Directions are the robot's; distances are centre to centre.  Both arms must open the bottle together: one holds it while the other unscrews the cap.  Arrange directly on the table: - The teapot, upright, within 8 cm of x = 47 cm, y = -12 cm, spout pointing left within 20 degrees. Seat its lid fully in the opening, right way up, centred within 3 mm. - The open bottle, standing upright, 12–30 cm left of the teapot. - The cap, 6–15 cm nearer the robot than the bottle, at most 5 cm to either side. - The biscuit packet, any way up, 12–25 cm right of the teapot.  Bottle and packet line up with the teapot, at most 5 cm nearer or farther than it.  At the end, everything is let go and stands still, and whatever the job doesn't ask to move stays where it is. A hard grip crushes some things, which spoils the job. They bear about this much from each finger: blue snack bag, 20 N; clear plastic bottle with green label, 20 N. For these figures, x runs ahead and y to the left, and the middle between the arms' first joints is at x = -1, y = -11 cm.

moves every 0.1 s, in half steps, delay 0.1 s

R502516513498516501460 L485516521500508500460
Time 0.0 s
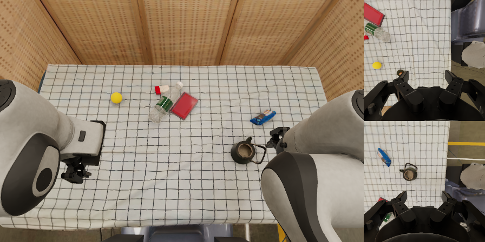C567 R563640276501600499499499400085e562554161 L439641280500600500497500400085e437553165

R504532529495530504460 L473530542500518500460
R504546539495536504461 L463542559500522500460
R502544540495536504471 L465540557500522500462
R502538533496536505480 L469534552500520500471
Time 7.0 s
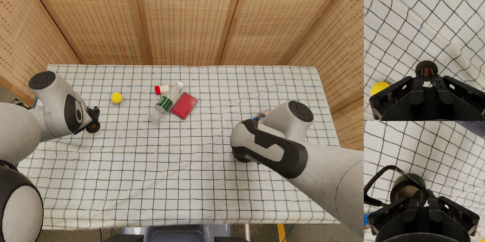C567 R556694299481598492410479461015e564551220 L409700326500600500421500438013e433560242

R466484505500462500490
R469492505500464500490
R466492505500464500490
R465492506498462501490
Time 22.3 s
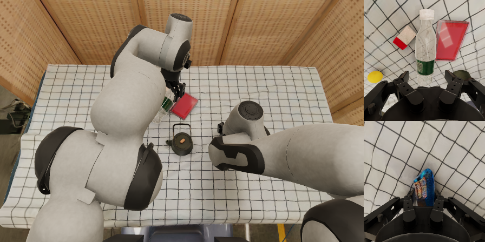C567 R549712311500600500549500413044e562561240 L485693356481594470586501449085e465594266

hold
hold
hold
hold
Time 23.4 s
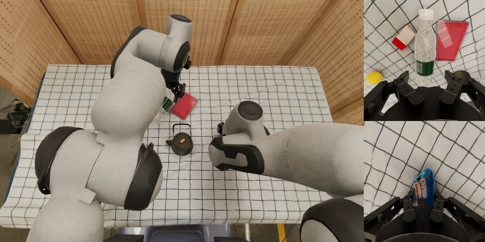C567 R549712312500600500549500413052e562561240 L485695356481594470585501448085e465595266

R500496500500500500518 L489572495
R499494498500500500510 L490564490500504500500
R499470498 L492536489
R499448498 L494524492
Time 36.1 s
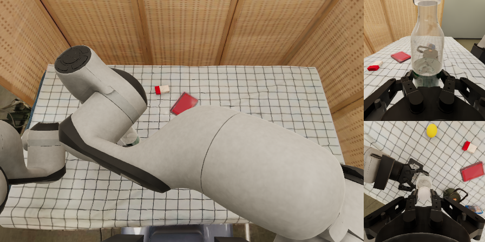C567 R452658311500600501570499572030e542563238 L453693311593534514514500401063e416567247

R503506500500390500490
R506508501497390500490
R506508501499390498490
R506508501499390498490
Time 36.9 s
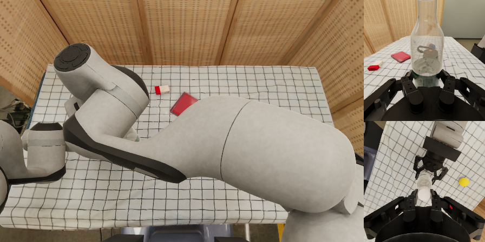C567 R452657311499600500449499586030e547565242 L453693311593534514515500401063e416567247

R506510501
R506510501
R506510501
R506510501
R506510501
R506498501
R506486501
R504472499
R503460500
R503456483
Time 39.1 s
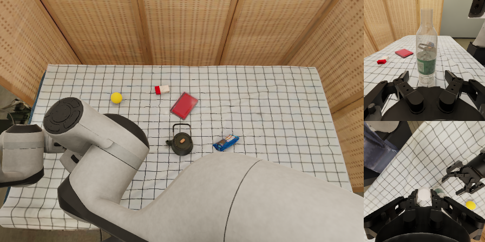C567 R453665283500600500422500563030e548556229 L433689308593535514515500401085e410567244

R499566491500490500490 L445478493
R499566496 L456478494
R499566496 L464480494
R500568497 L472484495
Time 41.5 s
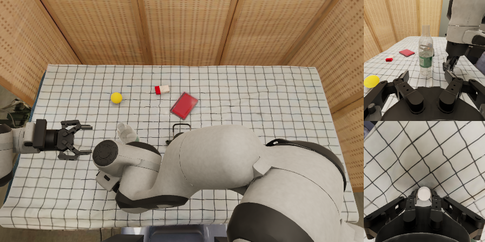C567 R453712281500600500420500560030e539575251 L421683306593535513514500401085e407566240

hold
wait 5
R498500501500500500516
R498498501500500500516
R498498501500500500516
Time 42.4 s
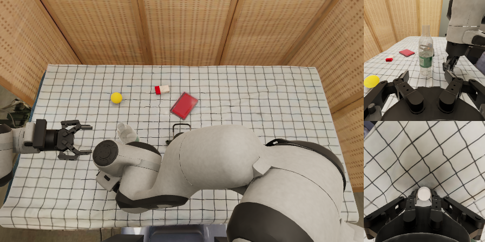C567 R453712281500600500420500560037e539575251 L421683306593535513514500401085e407566240

R498496501500500500509
R500474500500500500539
R500450500500500500539
R506422495499500498535
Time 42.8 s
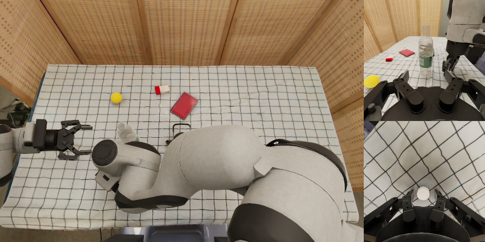C567 R452708281499600501420499560058e540573249 L421683306593535513514500401085e407566240

R510412490499500498527
R515408484497500500518
R518406480497500500509
R521422478
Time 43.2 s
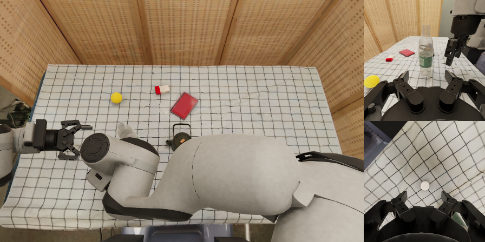C567 R455687279500600500420500561085e546562239 L421683306593535513514500401085e407566240

R520436476
R513470483
R508490494
hold
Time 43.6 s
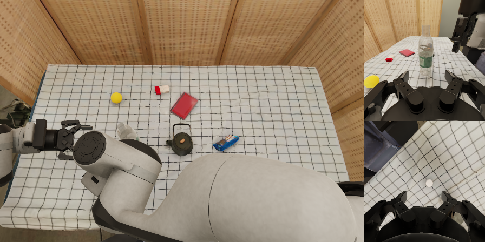C567 R457681276500600500420500561085e548557232 L421683306593535513514500401085e407566240

hold
hold
hold
hold
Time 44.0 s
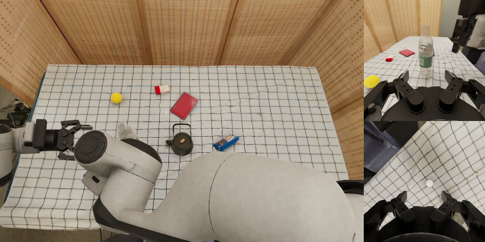C567 R457681276500600500420500561085e548558232 L421683306593535513514500401085e407566240

hold
hold
hold
hold
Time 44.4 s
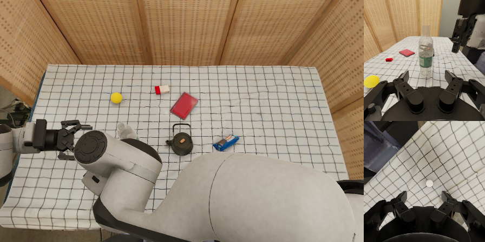C567 R457681276500600500420500560085e548558232 L421683306593535513514500401085e407566240

hold
hold
hold
hold
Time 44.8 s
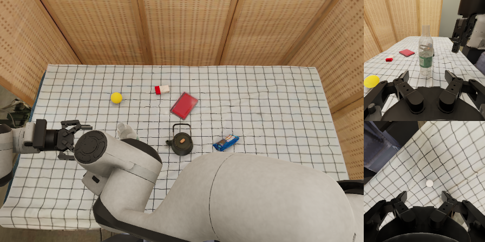C567 R457681276500600500420500560085e548558232 L421683306593535513514500401085e407566240

hold
hold
hold
hold
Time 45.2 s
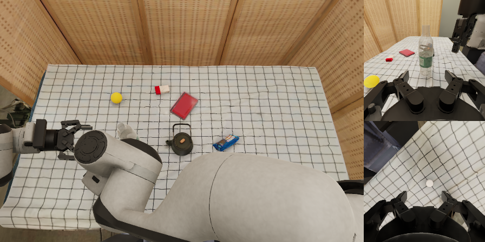C567 R457681276500600500420500560085e548558232 L421683306593535513514500401085e407566240

done
